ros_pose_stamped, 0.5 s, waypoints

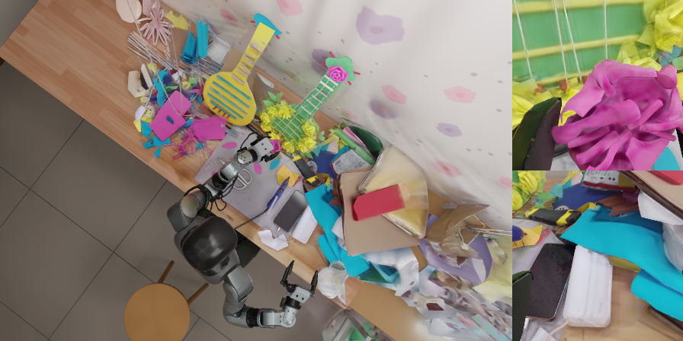R 175 -274 185, 88 40 -26, 40 -91 -6, 82. L 396 122 108, 82 -19 -54, -22 -98 1, 58. Camera 219 21 1373, 5 6 -100, 74 -67 0
right_pose: {position: {x: 0.1748, y: -0.2737, z: 0.1849}, orientation: {x: -0.781, y: -0.144, z: -0.589, w: 0.149}}
right_gripper: {position: 0.0818}
left_pose: {position: {x: 0.3958, y: 0.1220, z: 0.1077}, orientation: {x: 0.874, y: -0.093, z: 0.474, w: 0.056}}
left_gripper: {position: 0.0584}

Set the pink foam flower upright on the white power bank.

left_pose: {position: {x: 0.3762, y: 0.0030, z: 0.1396}, orientation: {x: 0.811, y: -0.336, z: 0.457, w: 0.146}}
left_gripper: {position: 0.0506}
